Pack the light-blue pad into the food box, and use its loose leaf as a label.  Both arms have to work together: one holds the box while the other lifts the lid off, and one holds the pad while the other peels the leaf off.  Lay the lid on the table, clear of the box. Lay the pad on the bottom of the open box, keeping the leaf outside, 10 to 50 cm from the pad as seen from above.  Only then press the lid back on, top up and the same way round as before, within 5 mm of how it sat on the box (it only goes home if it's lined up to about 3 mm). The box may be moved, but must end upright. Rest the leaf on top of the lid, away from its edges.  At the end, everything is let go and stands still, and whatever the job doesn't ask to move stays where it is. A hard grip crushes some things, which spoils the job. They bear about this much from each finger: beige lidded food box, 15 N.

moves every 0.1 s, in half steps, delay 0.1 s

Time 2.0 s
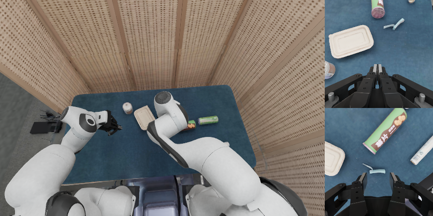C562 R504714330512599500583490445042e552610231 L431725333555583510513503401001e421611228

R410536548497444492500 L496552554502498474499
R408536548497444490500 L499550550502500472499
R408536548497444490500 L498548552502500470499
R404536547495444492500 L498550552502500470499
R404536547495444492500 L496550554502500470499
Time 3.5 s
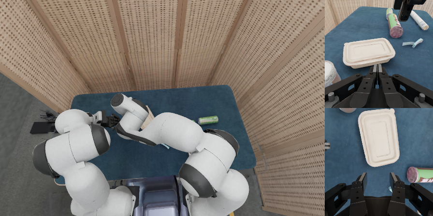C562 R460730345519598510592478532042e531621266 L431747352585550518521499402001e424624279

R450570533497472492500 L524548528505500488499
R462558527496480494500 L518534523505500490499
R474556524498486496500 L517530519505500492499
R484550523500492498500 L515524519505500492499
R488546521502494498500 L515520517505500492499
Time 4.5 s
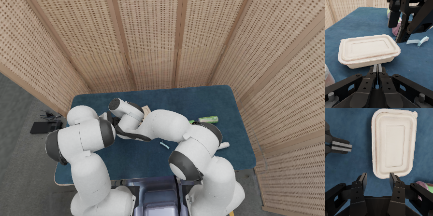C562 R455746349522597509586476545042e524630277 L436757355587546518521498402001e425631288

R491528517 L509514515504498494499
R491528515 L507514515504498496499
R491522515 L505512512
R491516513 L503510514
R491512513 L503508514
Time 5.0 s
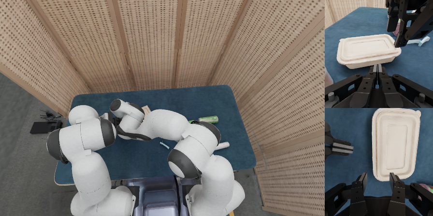C562 R455749349522597509586476545042e524631278 L438758355587546518521498402001e425632289

R491508513 L501508514
R491508513 L501508512
R491508513 L501508510
R491508511 L502506506
R493508508 L500502504
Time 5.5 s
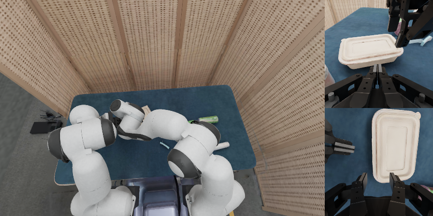C562 R455750350522597510586476545042e523631278 L438759356587545519522500402001e425633289

R496504506
R498502504 L500494500
L500494500
L502496498
hold
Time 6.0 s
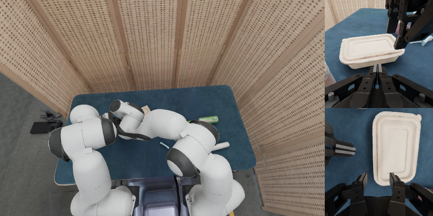C562 R454751351522597511586475545042e523632279 L438760357587545519522500402001e425633290

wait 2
R504520500 L516522501
R506536502 L528540504
R506542502 L530546504
R506544502 L530552506
R506540500 L525548510
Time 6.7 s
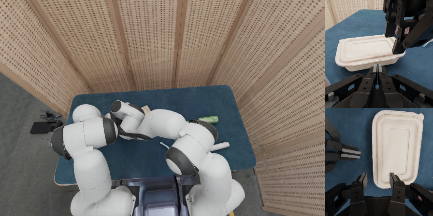C562 R455754352522597511586475545042e522634280 L442762357588543519522500402001e426635292

R504532500 L523544514
R504524500 L517536513
R504520500 L515530511500500506499
R504516500 L513526509500500506499
R504516500 L513524509499500508499
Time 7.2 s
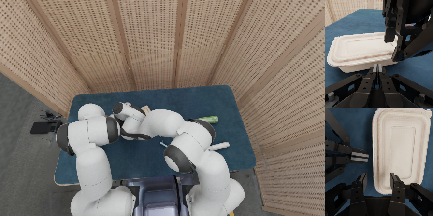C562 R455760352522597511586475545042e521636282 L446767358589541519521499402001e427639295

R504516500 L515524509499500508499
R504516500 L515524509499500508499
R504516500 L515522509499500508499
R504510498 L510520507499500508499
R502506498 L504518506499500508499
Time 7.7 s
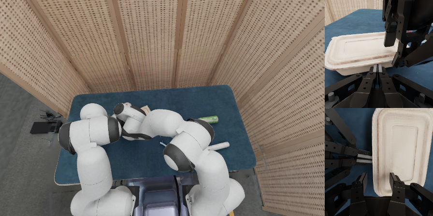C562 R456763352522597511586475545042e521637283 L449769359589541519521499402001e428639296

L500516504499500508499
L498516504499500508499
L498516504499500508499
L498516504499500508499
L500512504500500506499
L502508502
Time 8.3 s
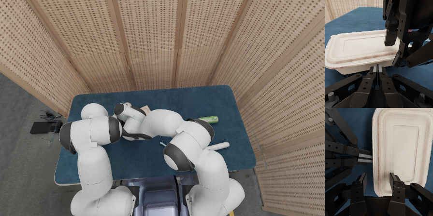C562 R456763352522597511586475545042e520637284 L450770359588543519522500402001e428640296

R502502498 L500504502
R504502496
R502502496
R502500496
hold
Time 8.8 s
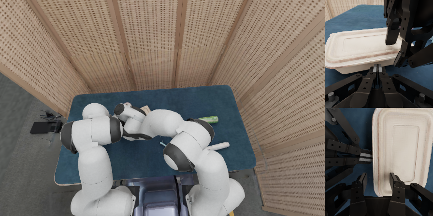C562 R456764352522597511586475545042e520637284 L450771359588544519521500402001e429640297

hold
hold
hold
hold
hold
R502498500500500500460
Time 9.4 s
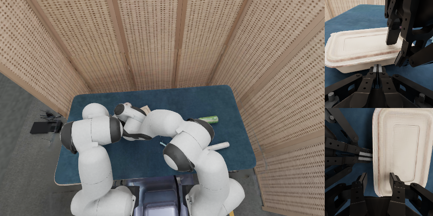C562 R456764352522597511586475545042e520637284 L449771359588544519522500402001e429640297

R502498500500500500460
R502498500500500500461
R502498500500500500470
R502498500500500500479
R500500496500500500482
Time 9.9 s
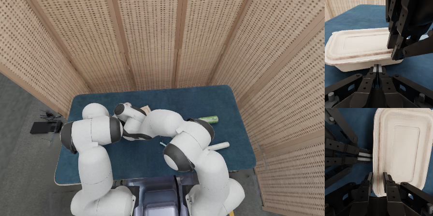C562 R456763353522597511586475545018e521637283 L449771359588544519522500402001e429640297

R500502496500500500482
R500502496500500500482
R500500496
R500500498
R500502498
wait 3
R494502496 L508502503
R489502491 L512504505
R483500489 L516506507
R477500486 L519510509
R479494488495500508490 L517510509
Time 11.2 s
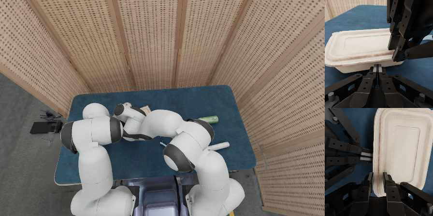C562 R456763352522597512586475545018e521637283 L450771359588544519521500402001e429640297

R481488489491498513490 L517508509
R483482491489498519490 L517508509
R483476491484498523490 L517508509
R485472491484498527490 L517508509
R485470491484496527490 L517506509
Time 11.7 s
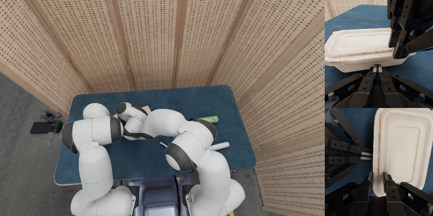C562 R456762352517598510587480544018e523635283 L450771360588544519522500402001e429641297

R485470491484496527490 L516506507
R483470491484494527490 L514504505
R481470491484494529490 L510502503
R476470492484494529490 L506502502
R476470492484494531490
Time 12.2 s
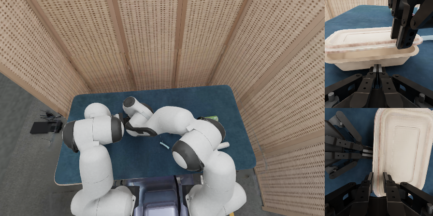C562 R458758353506600502590493544018e529632283 L452772361588543519521500402001e430641298

R474470492486494531490
R476470492486494531490
R478472492486494529490
R488470495488494521490 L494500498
R498468500491494515490 L486500499
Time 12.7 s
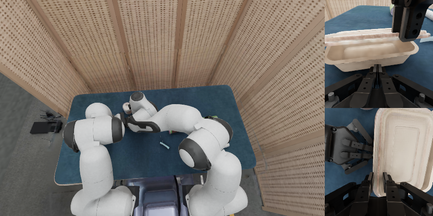C562 R457753352492600496589509544017e535630283 L454772361588543518520500402001e430641298

R502466500493494512490 L480500499
R500466500495496508490 L482498499
R502466500496496506490 L484496499
R502466498496496506490 L488496497
R502468496494494506490 L494496496
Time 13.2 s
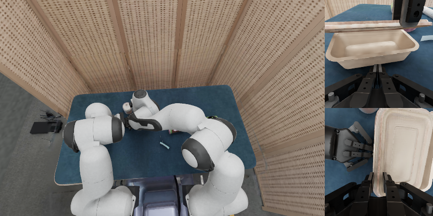C562 R457749353488599495589513544017e537629283 L453773361588544519522500402001e430641298

R504468496494494504490 L500496496
R506468496494494504490 L502496494
R504472496494496504490 L504496494
R502476494494496504490 L504496494
R502482494492496503490 L504496494
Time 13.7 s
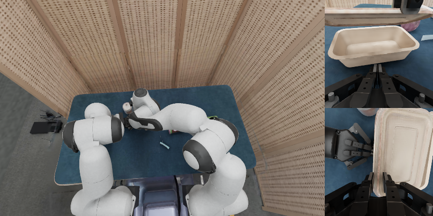C562 R458746354488599496589513545017e537628281 L452773361587544520522500403001e430641298

R501484492492494503490 L504496494
R500486494492494503490 L504496494
R500484494494494504490 L504496494
R500486498494496504490 L502496494
R498488500 L502498496
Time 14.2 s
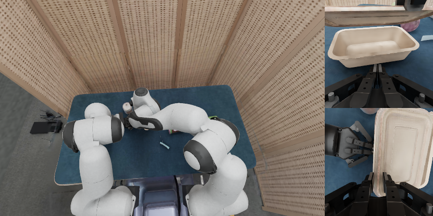C562 R458745353487599494588514545017e538627281 L452772361588544520522500402001e430641298

R498494502 L502498496
R496498504
R494500504
R496502504
R496504504
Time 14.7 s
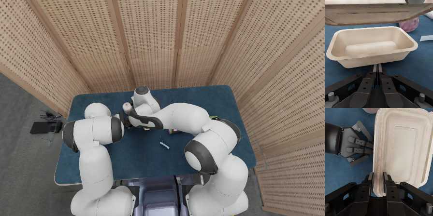C562 R458744353486599492587516546017e539627280 L452772361588544519522499402001e430641298

R496504504
R496504502
R496506502
R496506502
R496506502
R498504502
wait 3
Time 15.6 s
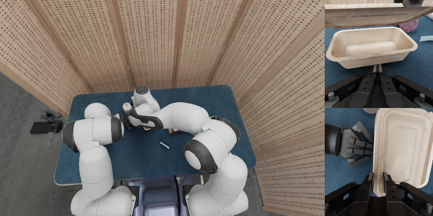C562 R458744353486599492587516546016e539627281 L452772361588544519521500402001e430641297

hold
R520500507502500496490 L486494497500500500535
R539500513505502492490 L472484494500500500535
R569502523507502488490 L457468491500500500531
R592502528509504483490 L441452490500498500522
R596500527509502483490 L443448490500498498514
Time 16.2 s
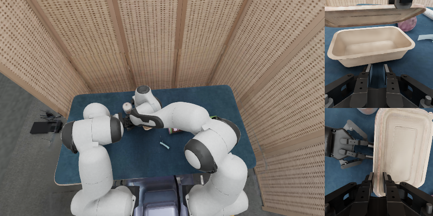C562 R461745355487599492588515545016e539627281 L450771360588545518520500402027e429640296

R605496523511502481490 L463428491500500500505
R609494520512500479490 L485414491500506500500
R605492515512500479490 L501412492498508500500
R607492513512502479490 L519428487500516504500
R611492516512502479490 L531452482501524508500
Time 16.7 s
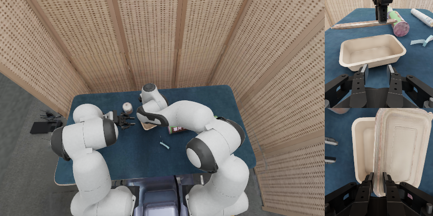C562 R476746362496600496590506543016e541626281 L445759359588546515516503401036e427633290

R603492511512502479490 L535474480499524510500
R607492513512502479490 L539488481501526512500
R609492514512504479490 L541498483501530514500
R601490511511504481490 L533502488503526514500
R605490513511506481490 L532504494505528516500
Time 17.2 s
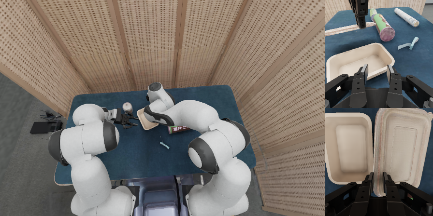C562 R492747367505600500590495543016e543625279 L453753354587549500497505400036e430629285

R607490513512506479490 L534504498507530519500
R599490511511506481490 L530506500507528517500
R601490511511506481490 L534506502507530517500
R605490513512504479490 L534508500509532517500
R597490511511504481490 L530508502509530517500
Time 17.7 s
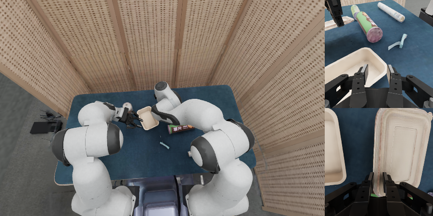C562 R508747372514599504590485540016e545624279 L460753350581556484476507403036e434627284

R599490513511504481490 L532508502509530517500
R601490513511506481490 L534508502509532517500
R593490511511506483490 L530506504509530515500
R597490513511506483490 L534506504509530515500
R599492515513504481490 L534508502509532517500
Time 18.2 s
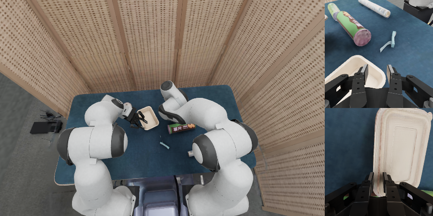C562 R524748377524597507589475537016e547624279 L467753347572563470456508411036e438627283

R589492512511504483490 L532508504509528515500
R585510512511504485490 L536508504511532517500
R583528514511504487490 L540508503511536517500
R565530511511502489490 L532508506509528515500
R547554509510502495490 L540510505511532515500
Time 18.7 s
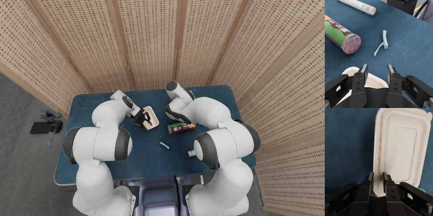C562 R539749381534593510587465534016e549625281 L475753343558570459436508423036e442627282

R532570508508500497490 L542516503511534517500
R518558503508500499490 L532514508509526515500
R510562503506500500490 L535520508509526515500
R506556504508500501490 L531526510509524515500
R506552506508500501490 L531530510507524515500
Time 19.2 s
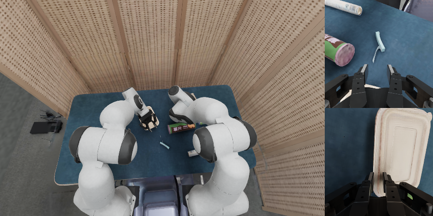C562 R544760381536593510587463533016e550629286 L482754340544576451421506438036e447627281

R505536508508500501490 L525528516505516512500
R503532510508498501490 L521534517505514510500
R501526512508498501490 L517536519505512510500
R501524514508498501490 L517538519505512510500
R501522512508500501490 L517536521505510510500
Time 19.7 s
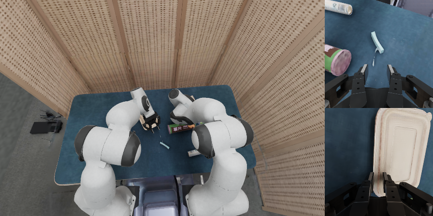C562 R544767380535593510587463533016e550632289 L486756338534579448414504449036e450628281

R503522514508500501490 L519534521505510508500
R503520512508500501490 L517534521503508508500
R501520514508498501490 L517532521503508508500
R501518512508498499490 L514532523503508508500
R501512512508498499490 L512528523504504506500
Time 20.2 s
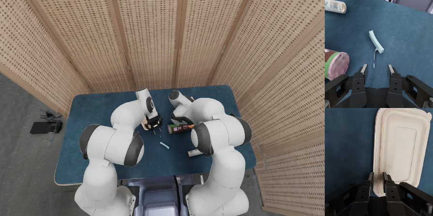C562 R544771380535593510587464533016e550634291 L488759337527580447410501456036e453630282

R501506512508498499490 L510524525504502504500
R501502512508498501490 L506520524
R501498512508500501490 L504518526
R501498512508500501490 L504518524
R501500508506500500490 L504518524
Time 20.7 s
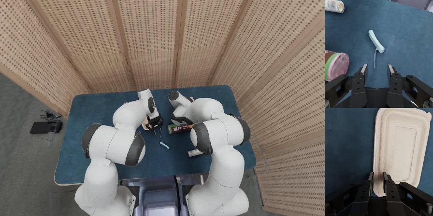C562 R544772381535593511587463533016e549635292 L489760337526581447409501458036e454631282

R500500504 L503516520
L503512514
L501506508
L502502504
hold
